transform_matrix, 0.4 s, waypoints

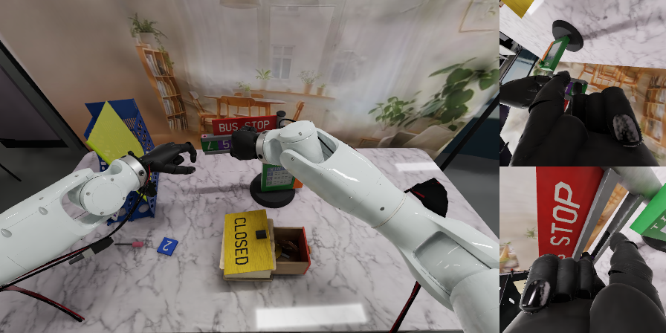R 599 -8 271, 63 -9 -77, -25 -97 -8, 54, tips 4 -103 205, 11 -173 203, -3 -121 122, 12 -123 89, 27 -118 103. L 520 148 253, 14 -84 -52, 99 16 1, 19, tips -9 125 214, -17 150 198, -22 118 121, -8 119 114, 8 117 107. Camera 90 -12 704, 68 0 -73, 0 -100 0
right matrix: 0.734 -0.246 0.633 0.599 -0.243 -0.965 -0.095 -0.008 0.634 -0.084 -0.769 0.271; gripper: 0.054; thumb: 0.004 -0.103 0.205; index: 0.011 -0.173 0.203; middle: -0.003 -0.121 0.122; ring: 0.012 -0.123 0.089; little: 0.027 -0.118 0.103
left matrix: -0.074 0.987 0.142 0.520 0.517 0.160 -0.841 0.148 -0.853 0.011 -0.522 0.253; gripper: 0.019; thumb: -0.009 0.125 0.214; index: -0.017 0.150 0.198; middle: -0.022 0.118 0.121; ring: -0.008 0.119 0.114; little: 0.008 0.117 0.107

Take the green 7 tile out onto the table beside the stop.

right matrix: 0.734 -0.246 0.633 0.599 -0.242 -0.966 -0.094 -0.008 0.634 -0.084 -0.769 0.271; gripper: 0.057; thumb: 0.005 -0.104 0.205; index: 0.011 -0.172 0.203
left matrix: -0.106 0.984 0.147 0.567 0.439 0.179 -0.880 0.168 -0.892 -0.029 -0.451 0.261; gripper: 0.022; index: -0.016 0.149 0.197
